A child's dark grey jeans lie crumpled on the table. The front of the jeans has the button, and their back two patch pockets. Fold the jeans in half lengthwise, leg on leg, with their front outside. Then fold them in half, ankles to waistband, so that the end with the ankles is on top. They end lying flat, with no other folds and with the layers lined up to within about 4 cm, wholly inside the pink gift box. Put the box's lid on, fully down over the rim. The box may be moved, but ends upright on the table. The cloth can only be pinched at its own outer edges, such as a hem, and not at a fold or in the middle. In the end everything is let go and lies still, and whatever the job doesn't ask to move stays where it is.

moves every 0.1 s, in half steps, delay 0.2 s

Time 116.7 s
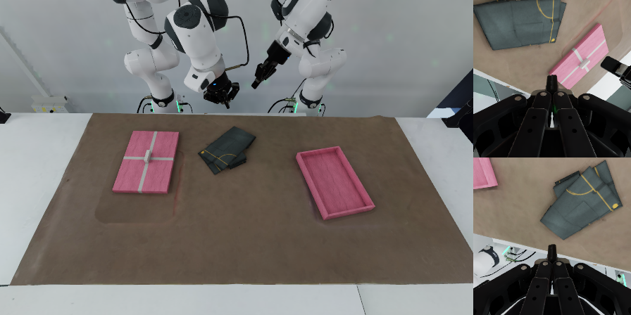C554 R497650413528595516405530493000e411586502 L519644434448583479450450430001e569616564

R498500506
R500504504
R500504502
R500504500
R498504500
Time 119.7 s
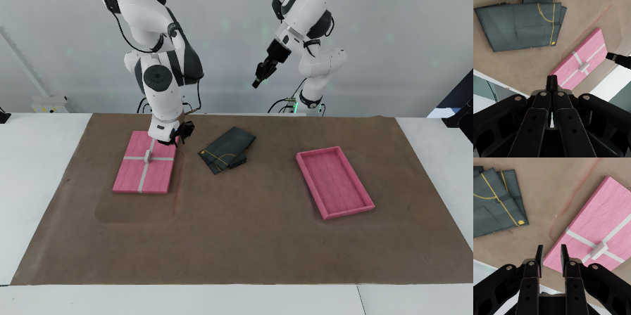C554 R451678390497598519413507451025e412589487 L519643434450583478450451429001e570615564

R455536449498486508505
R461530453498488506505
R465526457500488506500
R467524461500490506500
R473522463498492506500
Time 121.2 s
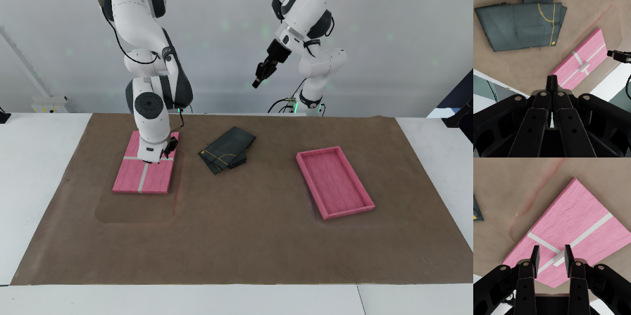C554 R434689380485597520422501437035e413593478 L519643434450583478450451428001e570616564

R496506478
R496506482
R498506488
R500504494
hold
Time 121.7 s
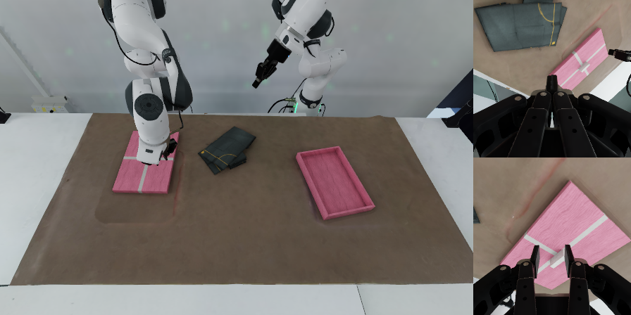C554 R433690378484597519423500437035e413593476 L519643434450583478450451428001e570616564

hold
R502496502
R500496502
R500498504
R498498504
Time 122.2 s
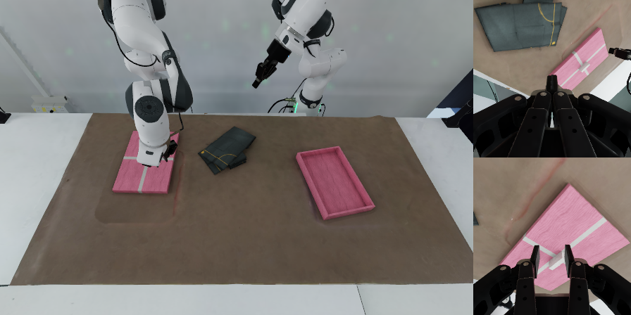C554 R434690377484597519423500436035e413594475 L519643434450584478450451428001e569616564

R498498504
R498498504
R498498504
R498498504
R498498504 L500504496500498498500e496502498
R498498504 L496518486500496492500e486502490
R500498504 L495536470502494484500e471500473
R500498504 L489558452505490474500e453500455
R500498504 L485580434509486466500e439498435
R500498504 L480598420511482458500e432494415
R500498504 L476614409515482456500e432490395
R500500504 L470624407517484456500e434486381
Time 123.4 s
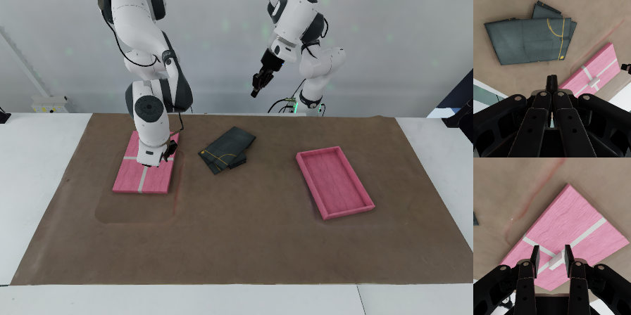C554 R434690377484597519423500436035e413594475 L519654429463590478446460425001e563617558

R500500504 L464632409519488458500e443484369
R500500504 L458636415519490460500e453484361
L450634423521492466500e463484357
L439628435521496474500e477484356
L429616445518498482500e489482358
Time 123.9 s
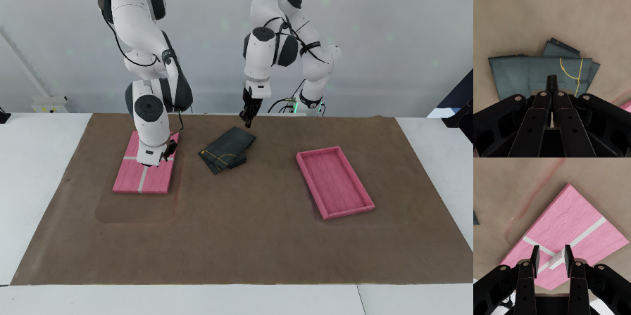C554 R433690377484597519423500436035e413594476 L515677414493599485444483419001e550618540

L423600454518500488500e501482364
L415580464516500496500e511482372
L409556472514500502500e518482382
L408536476510500508500e524482394
L414518482508500510500e528484411
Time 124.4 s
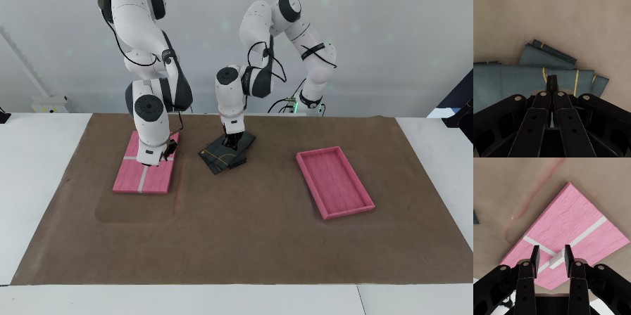C554 R433690377484597519423500436035e413594476 L502702403509600496442502419001e545618514

L424506486506498512500e526486424
L438502491506498510500e523490440
L454504495504496508500e517494456
L472514499504496504500e511498470
L490524506504494500500e504500486
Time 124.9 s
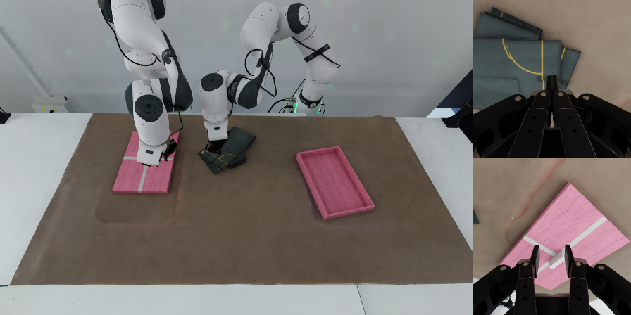C554 R433690377484597519423500436035e413594476 L486702398502600499440500420001e549616499

L502532510504494498500
L508536510502494496500
L512538512502494496500
L512538512502494496500
L514538512504496496500
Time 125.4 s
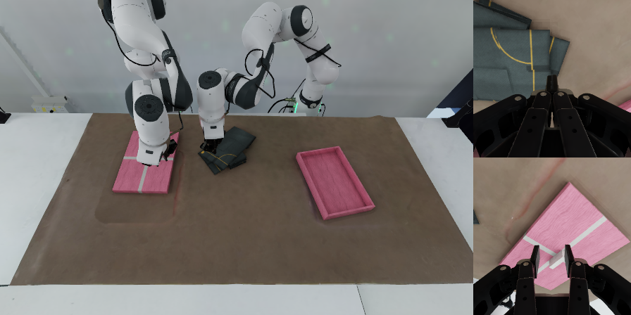C554 R433690377484597519423500436035e413594476 L481699397498600499439498420001e551615495

L514536512504496496500
L512528506
L508518502
L504506498
hold
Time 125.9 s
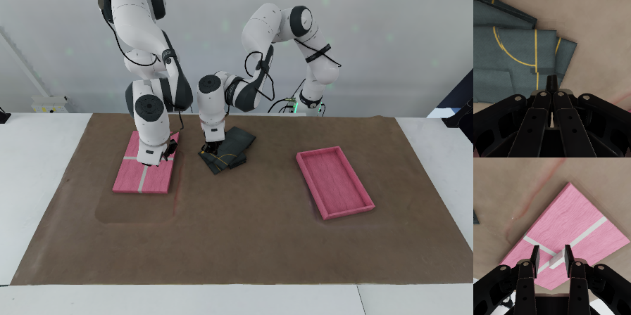C554 R434690377484597519423500436035e413594476 L482702398500600500441500419001e550615495

hold
hold
L498524498498500500540
L498552498498500500540
L500574500500500500540
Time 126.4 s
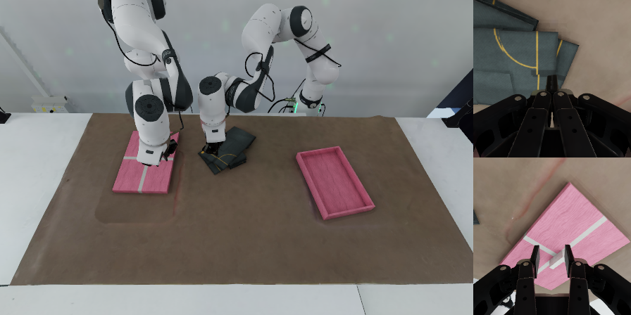C554 R434690377484597519423500436035e413594476 L483704398500600500441500419001e550616495

L500586500500500500529
L498582498500500500516
L494574496
L492560496
L490550498
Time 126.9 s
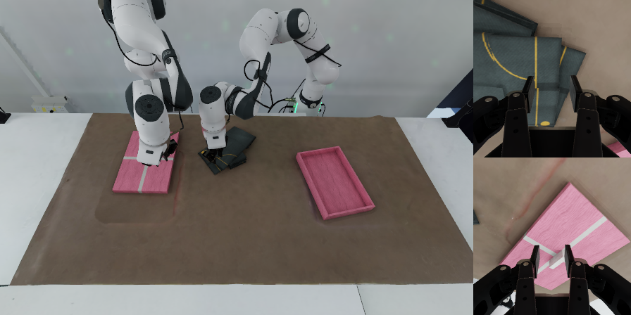C554 R433690377484597519423500436035e413594476 L484715399502600499442500419042e548618495

L490540498504502506500
L490534498504502506500
L490526498504502506500
L490524500504502506500
L490524500504502506460
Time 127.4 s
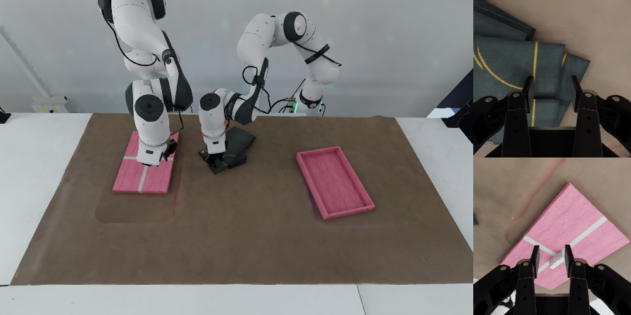C554 R433690377484597519423500436035e413594476 L484721398503600498442500419042e547620495

L490524500504502506460
L492522500504502506460
L492524500504502504474
L494518498502502504488
L498516500502502502489
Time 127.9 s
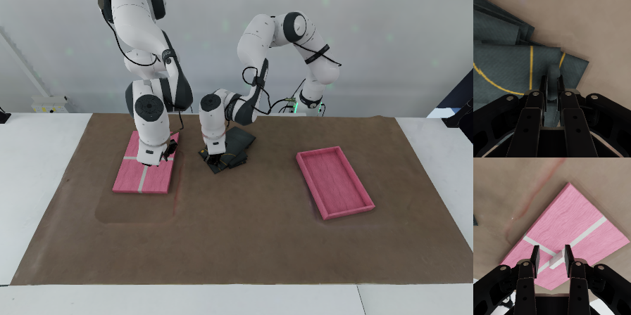C554 R433690377484597519423500436035e413594476 L484722398501600499442500418012e547620494

L500516500502502500489
L500516500
L500516502
L500516502
L500516502
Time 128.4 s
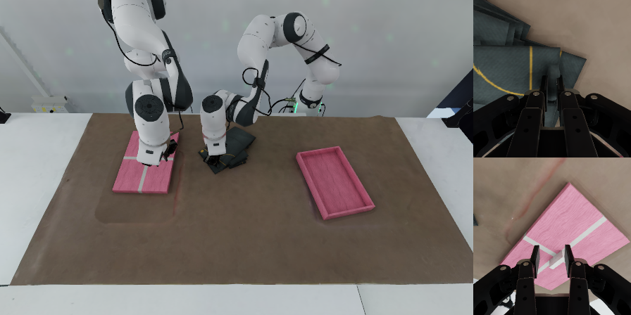C554 R433690377484597519423500436035e413594476 L483722398499600500442499419012e547621494

L500500504488500502490
L498482504474500505490
L498470512464500509490
L500456524460500511490
L501446536460500515490
L503438538460500515490
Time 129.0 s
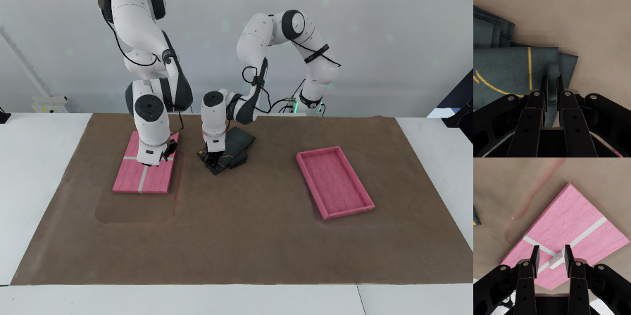C554 R433690377484597519423500436035e413594476 L481721395496599486441487421011e546619499

L505436538462500515490
L505438538462502515490
L501442536462504513490
L497446536460506511490
L493450536460508509490
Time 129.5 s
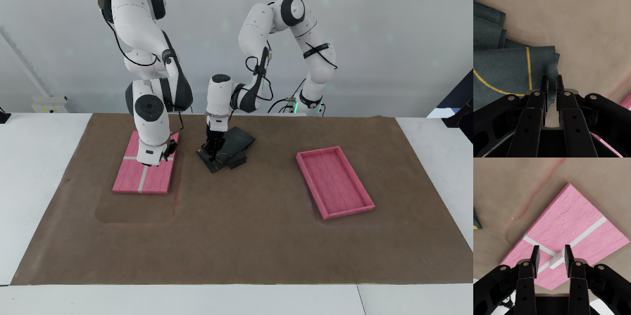C554 R433690377484597519423500436035e413594476 L479714398488591461441462429011e548614514

L489452534458508507490
L495464526470506503490
L500476514482502502490
L502482504490500500490
L502482498
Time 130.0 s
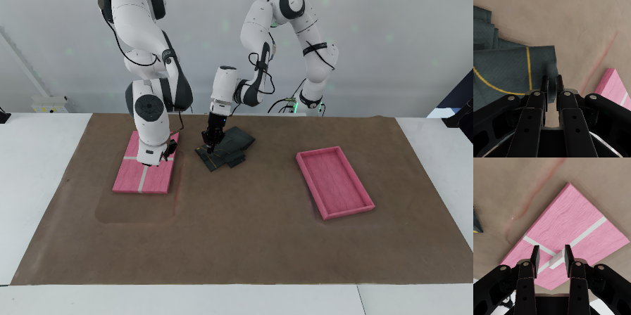C554 R433690377484597519423500436035e413594476 L476707403478577440440441445011e550613526

L500482498
L498484502
L498486504
L498492506
L500498506
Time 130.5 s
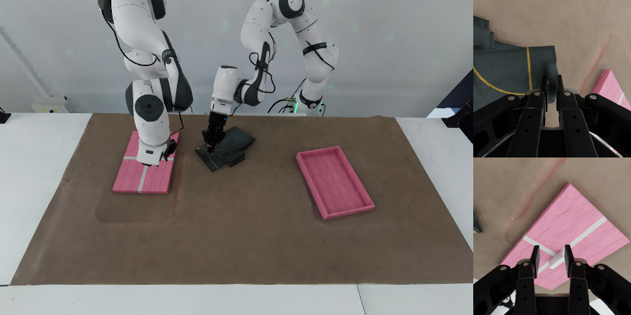C554 R433690377484597519423500436035e413594476 L477706402479576438440440447011e550614528

L502502504
L502502502
hold
hold
hold
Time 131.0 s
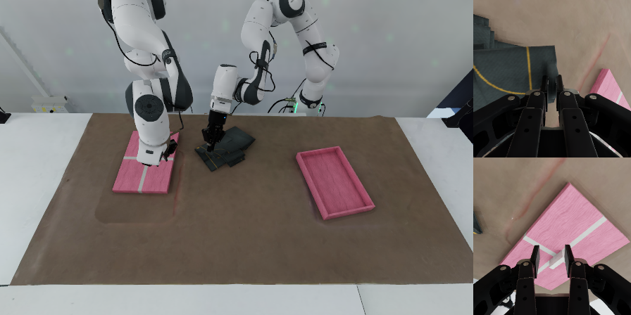C554 R433690377484597519423500436035e413594476 L477705403479575437441439447011e550613529

hold
R528508503506502504500
R558514507510502508500
R584520510516504510500
R574518503514502510500
R576522496516504510500
R574524493516504512500
R580526494518506514500
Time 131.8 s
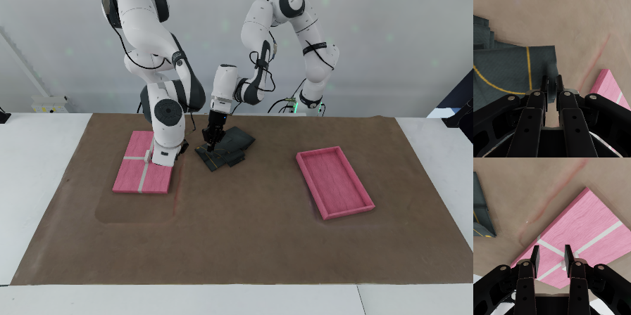C554 R444692380481595523423500437035e417596472 L477705403479575437441439447011e550613529

R564520491516504512500
R570524491516504512500
R572526493516504512500
R576528496516504512500
R584536496516504512500
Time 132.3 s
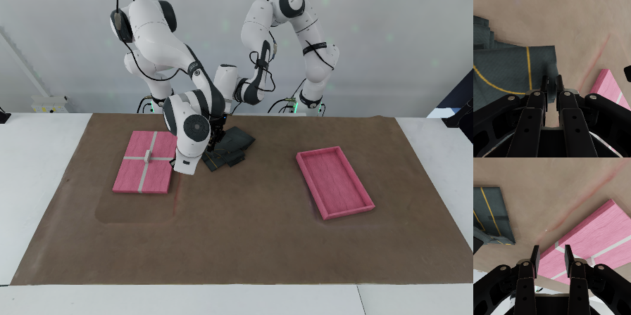C554 R455696382476592531421500438035e423602464 L477705403479575437441439447011e550613529

R588544496516502510500
R570538493512502508500
R562544493510502506500
R556548495508504504500
R546552519506504502500
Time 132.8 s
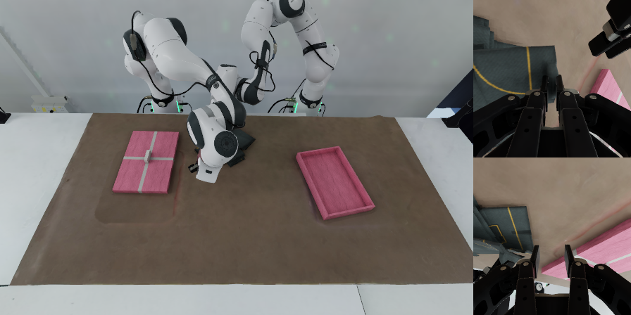C554 R470703383470588538421500439035e432613456 L477705403479575437441439447011e550613529

R539554539506504502500
R529544543
R517544542
R505540540
R499538538
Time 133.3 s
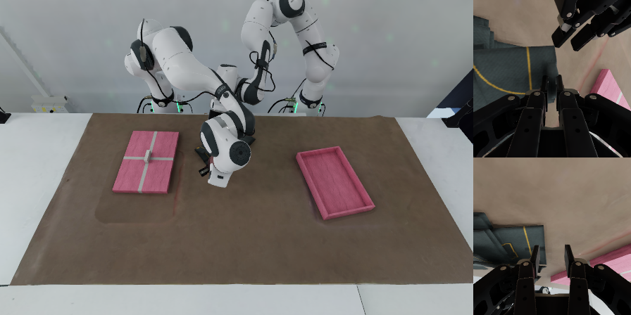C554 R477712386468586540421499439035e436619453 L477705403479575437441439447011e550613529

R495526534
R495518532
R495512528
R495510526
R498510524
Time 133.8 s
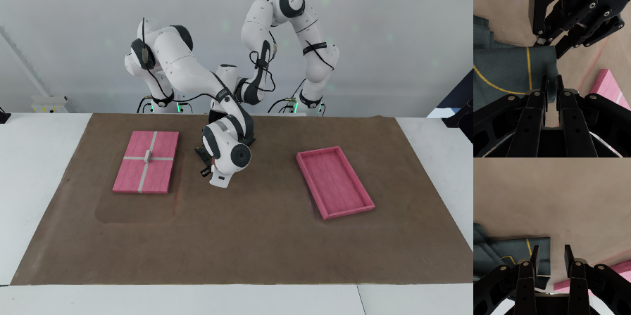C554 R477720390467585540421498439035e437619453 L477705403479575437441439447011e550613529

R498508522
R498508520
R496508520
R496506518
R498506516502504496500
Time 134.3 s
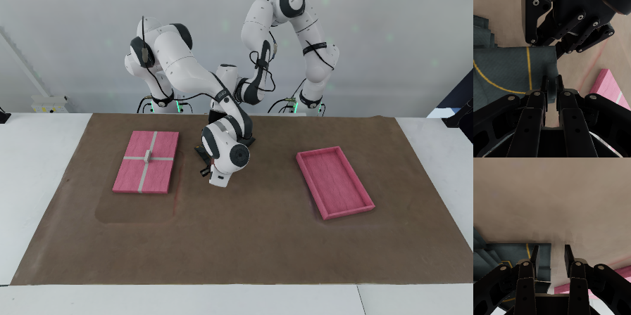C554 R477723392467585540421498439035e436617454 L477705403479575438441439447011e550613528

R498506514502504496500
R500506512502504496500
R500506510502504496500
R500506510502504496464
R500506510502504496464
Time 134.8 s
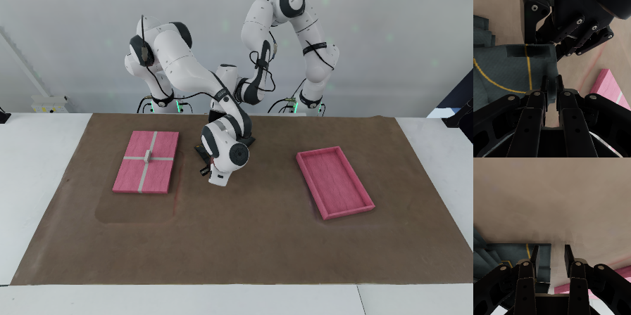C554 R476723393467585540421498439035e436616455 L477705403479575438441439447011e550613528

R500506510502504496466
R502506510502504496481
R502506508502504498488
R504506504502502498488
R506506502500500498488
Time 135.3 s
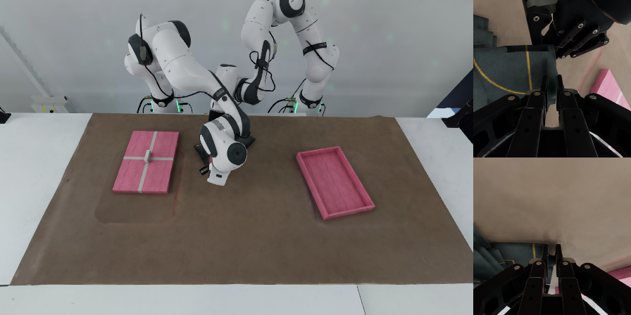C554 R475723394468586541420499440012e435616455 L477705403479575438441439447011e550613528

R504506500
R504506498
R500504498
R500504498
R500504498
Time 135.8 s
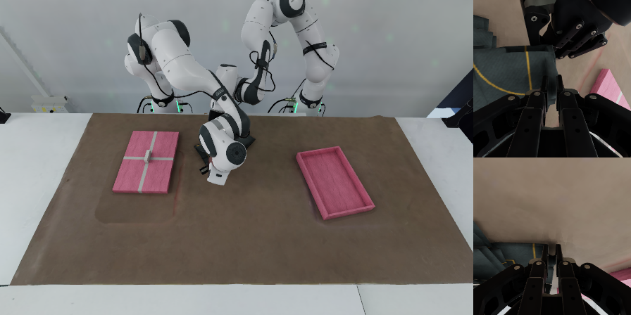C554 R476723395469586541420500440012e434615455 L477705403479575438441439447011e551613528

R500504498
R500504498
R500504498
R500504498
R500504498
R500504498
R500504498
R500504498
R500504498
R500504498
R500504498
R500504498
R500504498
R500504498
R500504498
R500504498 Le512482482
R500504498 Le525466460
R500504498 Le539452441
R500504498 L502496502504496506490e551442429
R500504498 L506498506506498506490e558440423
R500504498 L506500510504498504490e560446423
R500504498 L506504510e558454423
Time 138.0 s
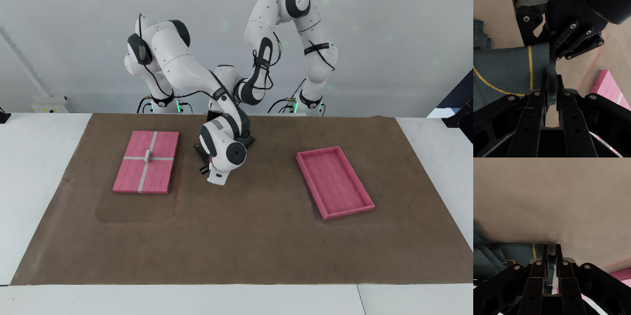C554 R476723395469586541420500440012e434615455 L476705402480575437439440448011e554608521

R500504498 L506508506e554466423
R500504498 L508510500e550474423
R500504498 L508506490e546482423
R500504498 L504500482494498498490e546486421
R500504498 L502496480494498498490
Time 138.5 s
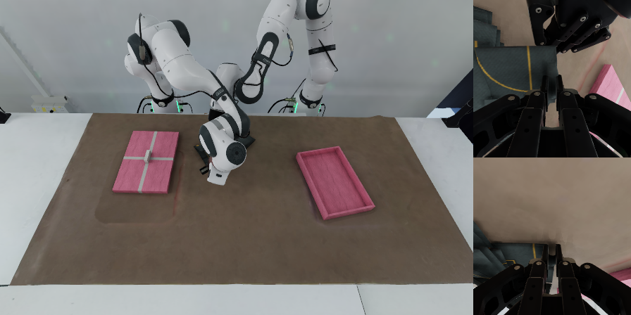C554 R476723395469586541420500440012e434615455 L476705406478577440441441446011e566599506

R500504498 L502498482
R500504498 L502502490
R500504498 L498506500
R500504498 L496506504
R500504498 L496504502
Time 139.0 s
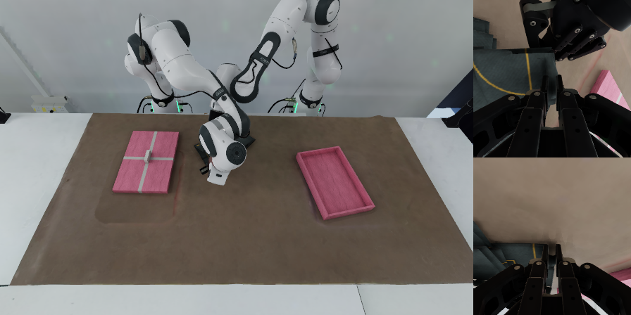C554 R476723395469586541420500440012e434615455 L477704403479576439441440446011e571597498

R500504498 L498502496
R500504498 L500502494
R500504498 L502502494
R500504498 L500502496
R500504498
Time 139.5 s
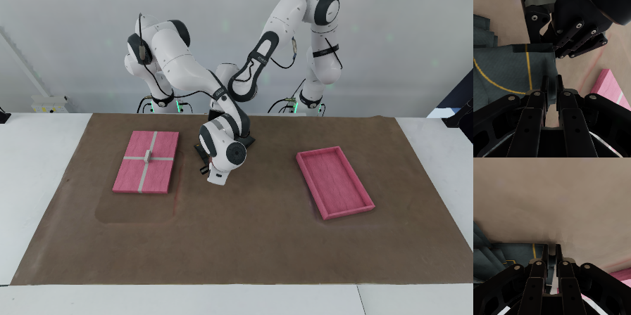C554 R476723395469586541420500440012e434615455 L477705403479576438441440447011e571597498

R500504498 L496502502
R500504498 L496502502
R500504498
R500504498
R500504498
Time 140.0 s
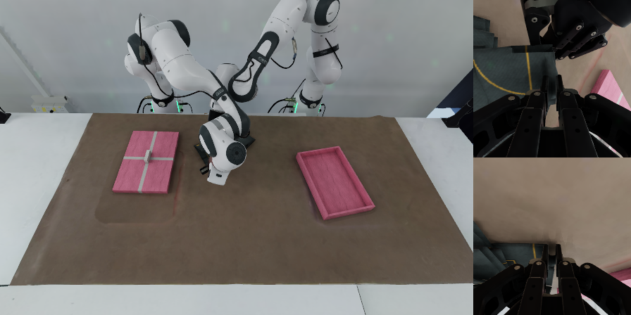C554 R476723395469586541420500440012e434615455 L477705403480576438441440447011e571597497

R500504498
R500504498502500500514
R500504498502500500509
R500504498500500500509
R500504498
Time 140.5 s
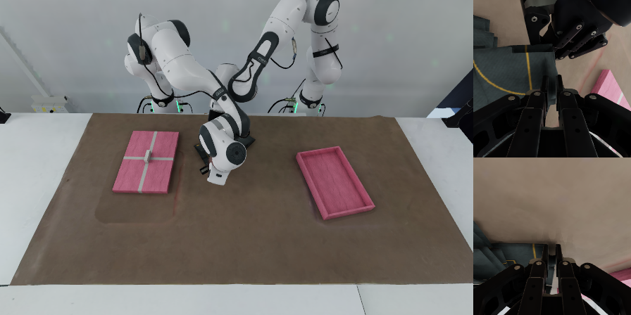C554 R476723395470586541420500440016e434615455 L477705403480576438440440447011e571598497

R500504498
R500504498
R500504498
R500504498
R500504498
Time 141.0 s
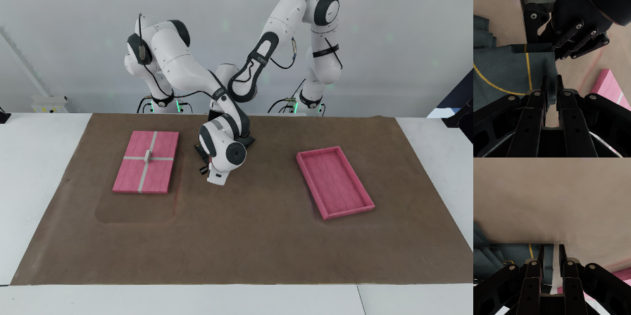C554 R476723395470586541420500440020e434615455 L476705403479576438440440447011e571598497

R500504498
R500504498
R500504498
R500504498500500500511
R500504498500500500511
R500504498500500500509
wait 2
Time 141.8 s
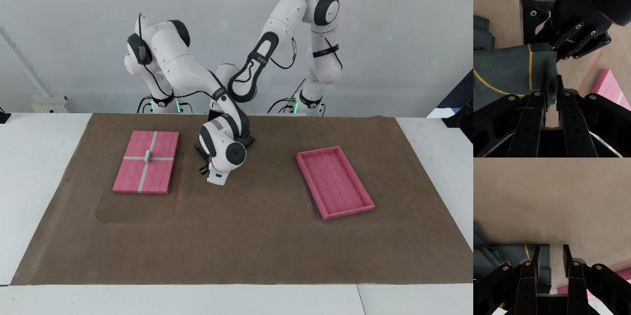C554 R476723395470586541420500440031e434615455 L476705403479576438440440447011e571598497

hold
hold
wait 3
R502490488
R504476478
R509452460
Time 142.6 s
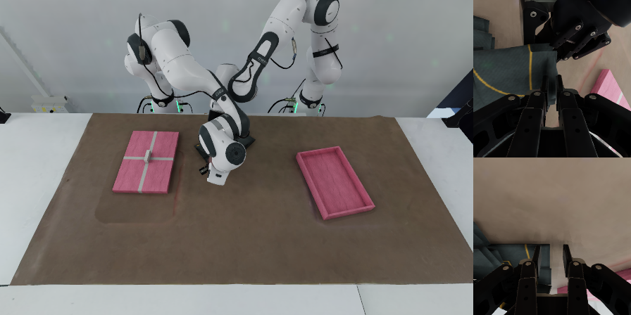C554 R476723395470586541420500440031e434615455 L477705403479576438440440447010e571598497

R511428446
R511430450
R507426454
R503428460 Le492502512
R481430464 L502504500506500498490e492502508
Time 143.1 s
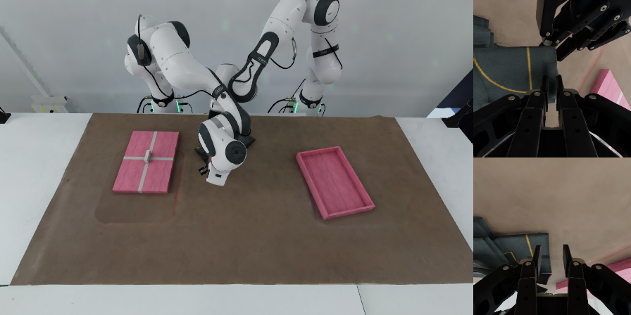C554 R477717390471587540419500442031e434616454 L477705403479576438440440447010e571598497

R461428465500494500500 L502510502512498496490
R435432469498494498500 L504520504522500492490
R415434472496494498500 L506526500530498491490
R414436482496494498500 L506524498530498491490
R406438488494494498500 L506524494532498489490
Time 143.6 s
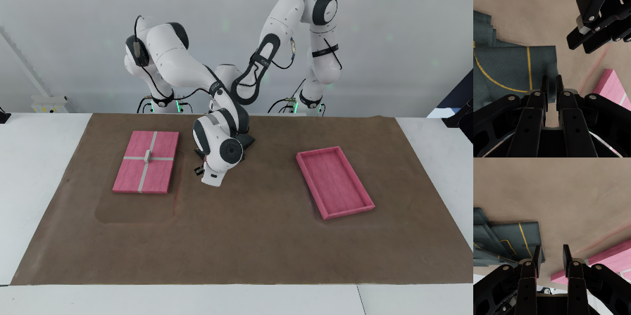C554 R473709384473587540418501442031e432616454 L476706403480580443441444442010e570598498

R404444492490494498500 L502524494534498489490
R400448494490494498500 L500526498536500487490
R394450496490494498500 L496526498534500489490
R390450496490492498500 L494524498534500489490
R390452496490492498500 L494524500532500491490
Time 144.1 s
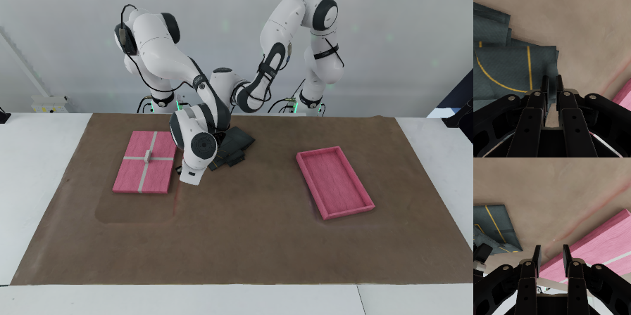C554 R458703381477590538418502443031e425608458 L479711403487591460440461431010e569600493

R410458498490492500500 L492518500526500493490
R418460498492492502500 L494522500530500491490
R428464499492492502500 L496524502534500491490
R438466497494490502500 L494522502532502491490
R454470497494490504500 L494526498534502493490
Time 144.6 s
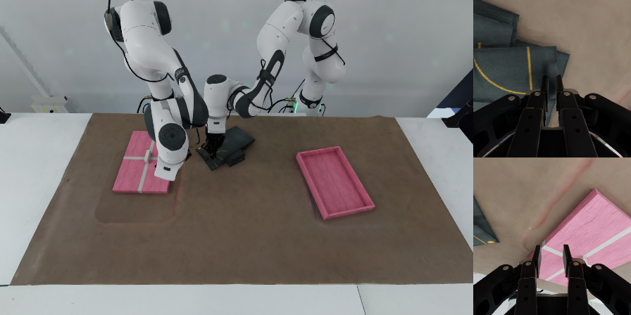C554 R443699379480592534417503444031e418602464 L479715402493597475440476424010e567604488

R468470497496490506500 L494528500536502493490
R478472500496490506500 L494526502534502493490
R482472498496490506500 L492518500526502495514
R482472496496490506500 L488510502520502498511
R482470498498490506500 L488502506516502500527
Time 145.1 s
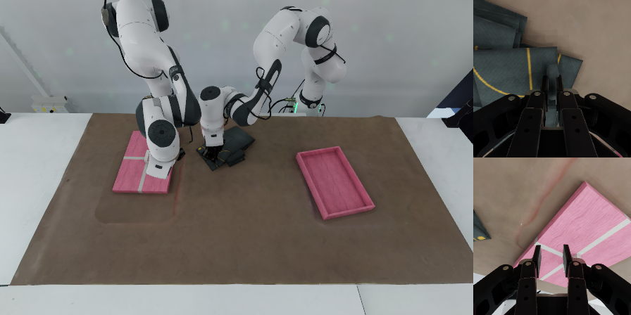C554 R438699379482593532417503444031e416600466 L481720402499600491440493421010e563609482

R486474498498492506500 L490498510514502502519
R490480502500496504500 L494500512512502502515
R494488504 L496500512510504502500
R496496504 L496500512510504502500
L496498508508502502500
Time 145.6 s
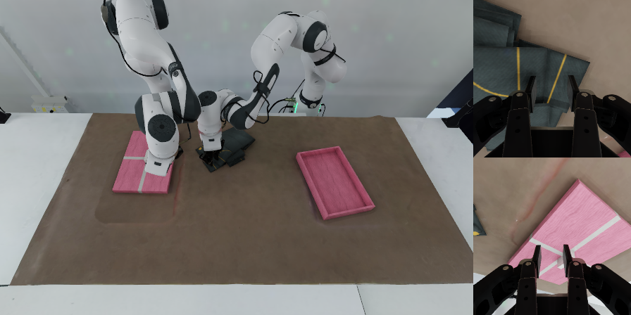C554 R437696378479593530419501441031e416599467 L480721401501600496440498420037e561613479

R500504500 L498498504
R500504498
R502504498
R502504496
R502504496
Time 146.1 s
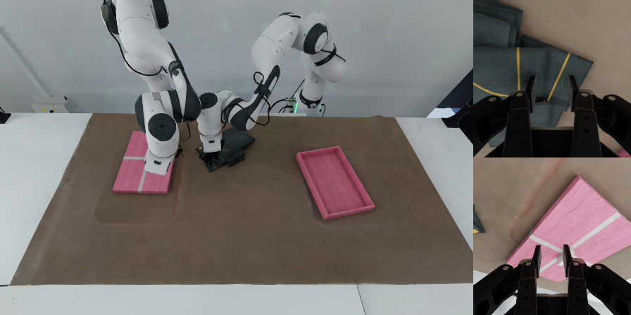C554 R436695379478593530419500441031e416598468 L480722402500600501439501421037e562613478

R502504496
R502504496
R502504496 L502504500
R502502496 L502508500
R502500496 L502514500
R502498496 L500518500
R502498496 L500524500
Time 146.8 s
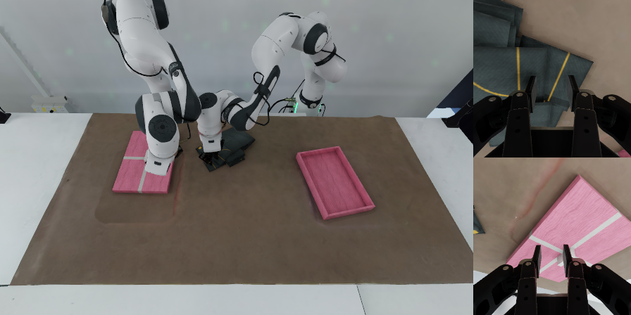C554 R436695380478593531419500441031e416599467 L479722402500600501439501421037e562613478

R502498496 L500524500
R502498496 L500524500
L500524498
L500524498
L500524498
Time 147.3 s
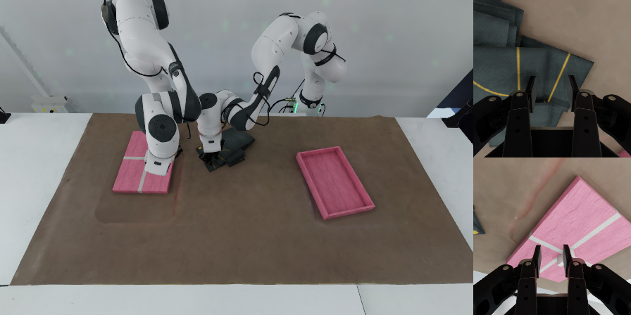C554 R436695379478593531419500441031e416599467 L479722402500600501439501421037e562613477

L500522498
L500522498
L500522498
L500522498
L500522498
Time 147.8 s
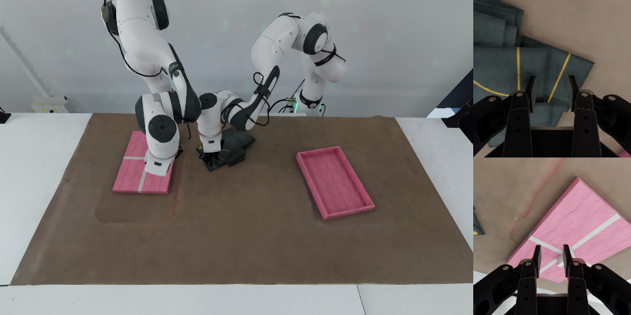C554 R436695379478593531419500441031e416599467 L479722402500600501439501421037e562613477

L500522498
L500522498
L500522498
L500522498
R484498500498500498500 L500512498
R468498497498500494500 L500500498
R454496495496500490500 L500494498
R444494495494500486500 L500488498
R446492499494500484500 L502488500504500496496
R454492505494502484500 L502488500510500492500
R468494513494502484500 L502488500512500490500
R486496516494500486500 L498490494508500492500
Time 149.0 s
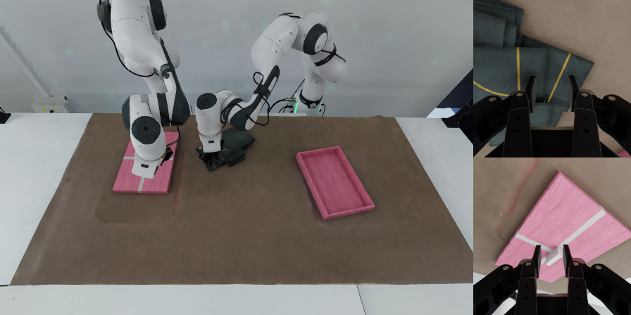C554 R427695376480593530419502441031e414598467 L480722403501600502439502421036e561614477

R498498518496500488500 L496494492516500488493
R506500518496500490500 L498494494524500482493
R510500516496500492500 L496494492522500482492
R510500514496500492500 L490496484516500488500
R508500514496500492500 L488506484508500494500
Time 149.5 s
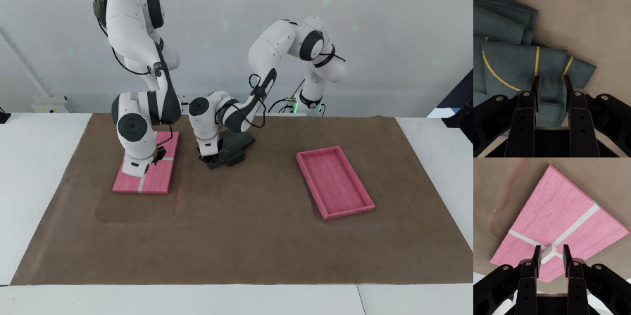C554 R423694376483594529419503442031e412597469 L481721404510599513440517422027e559619474

R506500514498500492500 L490510488
R502498512 L496504492
R500500508 L498504494
L502510494
L502514494
